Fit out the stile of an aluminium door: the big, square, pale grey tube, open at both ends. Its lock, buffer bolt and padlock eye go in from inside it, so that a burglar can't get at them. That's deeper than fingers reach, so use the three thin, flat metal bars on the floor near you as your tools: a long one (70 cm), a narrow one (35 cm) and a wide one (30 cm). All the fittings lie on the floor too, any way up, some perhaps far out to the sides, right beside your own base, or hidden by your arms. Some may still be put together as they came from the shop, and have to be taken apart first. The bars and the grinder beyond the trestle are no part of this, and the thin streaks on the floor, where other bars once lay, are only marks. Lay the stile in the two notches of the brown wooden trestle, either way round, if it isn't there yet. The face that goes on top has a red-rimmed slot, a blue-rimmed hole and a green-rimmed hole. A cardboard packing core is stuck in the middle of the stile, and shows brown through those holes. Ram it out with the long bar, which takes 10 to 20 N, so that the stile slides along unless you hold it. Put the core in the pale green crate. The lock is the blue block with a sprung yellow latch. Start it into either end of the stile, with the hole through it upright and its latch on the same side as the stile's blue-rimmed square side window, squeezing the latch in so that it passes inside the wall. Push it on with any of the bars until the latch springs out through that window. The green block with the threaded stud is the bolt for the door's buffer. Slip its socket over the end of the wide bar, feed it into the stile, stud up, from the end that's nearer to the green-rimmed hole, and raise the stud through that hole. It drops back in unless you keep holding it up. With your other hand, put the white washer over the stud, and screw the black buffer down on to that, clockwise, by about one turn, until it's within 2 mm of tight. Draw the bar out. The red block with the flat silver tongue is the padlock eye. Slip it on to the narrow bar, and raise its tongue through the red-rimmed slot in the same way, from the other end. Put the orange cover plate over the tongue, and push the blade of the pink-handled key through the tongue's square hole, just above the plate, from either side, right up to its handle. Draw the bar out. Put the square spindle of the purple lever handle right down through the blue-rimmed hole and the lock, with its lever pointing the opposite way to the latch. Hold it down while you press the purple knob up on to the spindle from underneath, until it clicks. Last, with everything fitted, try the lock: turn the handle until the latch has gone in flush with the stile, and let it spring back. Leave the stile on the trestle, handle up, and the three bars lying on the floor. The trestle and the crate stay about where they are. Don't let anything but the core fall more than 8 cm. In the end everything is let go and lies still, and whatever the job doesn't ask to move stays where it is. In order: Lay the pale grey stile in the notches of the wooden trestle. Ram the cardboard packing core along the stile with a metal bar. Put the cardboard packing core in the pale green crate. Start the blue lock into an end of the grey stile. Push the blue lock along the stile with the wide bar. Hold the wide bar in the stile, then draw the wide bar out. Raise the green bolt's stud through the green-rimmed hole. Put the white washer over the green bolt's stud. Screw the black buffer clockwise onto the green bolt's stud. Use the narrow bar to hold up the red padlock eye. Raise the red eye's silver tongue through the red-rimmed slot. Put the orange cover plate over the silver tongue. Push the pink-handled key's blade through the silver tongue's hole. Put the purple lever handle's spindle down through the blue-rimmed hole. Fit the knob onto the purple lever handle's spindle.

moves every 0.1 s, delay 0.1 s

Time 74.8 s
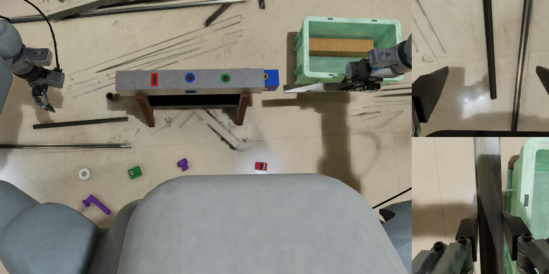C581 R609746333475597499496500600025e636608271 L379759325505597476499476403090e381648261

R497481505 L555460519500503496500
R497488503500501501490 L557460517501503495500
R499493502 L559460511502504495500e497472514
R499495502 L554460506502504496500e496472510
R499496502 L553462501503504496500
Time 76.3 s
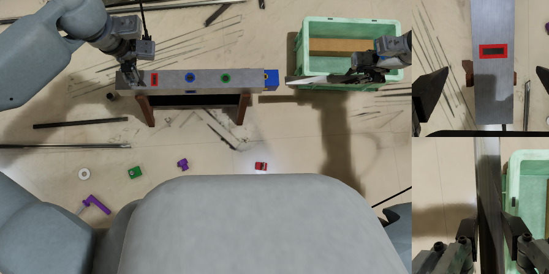C581 R608736336474597499498501600025e637605267 L461717334525597498499498400090e381635269

L513500497
L507499499
L503499500
hold
hold
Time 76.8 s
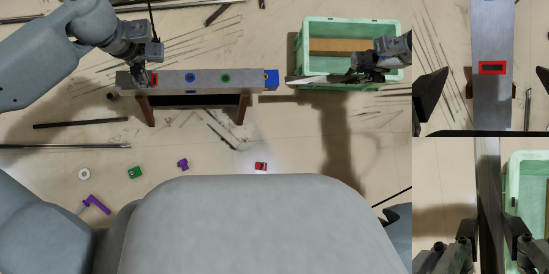C581 R608736336474597499498501600025e637605267 L466717333525597500500500400090e382634271

hold
L505514498500499499489
L509526496500499499489
L508530493499500500491
L504517496
L502514498
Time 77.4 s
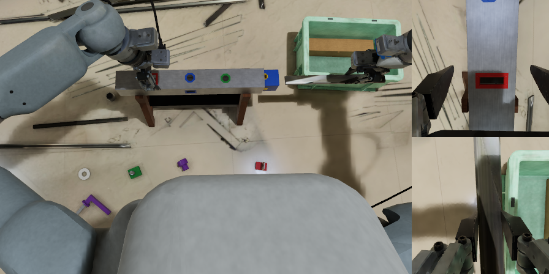C581 R608736336474597499498500600025e637605267 L468725332526597501501500400079e383638271

L503515500
L504516498
L503513499
L502510499
L502509499e502498504
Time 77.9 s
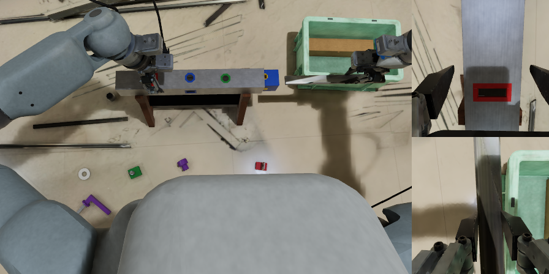C581 R608736336474597499498500600025e637605267 L470730332526597501501500400079e384640272

L502509499e502498505
L501508501
L502507501
L501505500
L500504499499500500460
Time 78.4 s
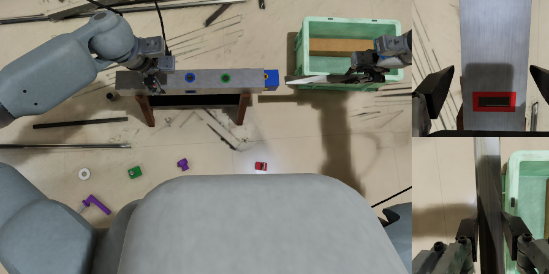C581 R608736336474597499498500600025e637605267 L471734333526597501501500400079e385640273

L500502500500500500460
L501501499500500500460
L501501499500500500460
L501501499500500500460
L501501499500500500460
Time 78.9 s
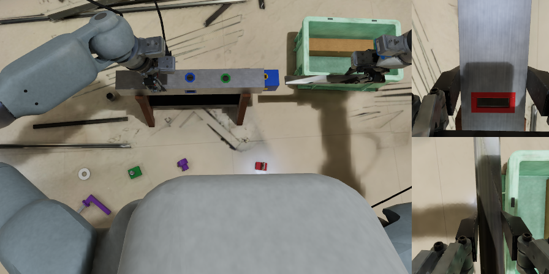C581 R608736336474597499498500600025e637605267 L471734333526597500501500400059e385641274

L501501500
L500501500
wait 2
R486501498
R472503496499501499490
R463502497
R462500500
R461500501e497504506
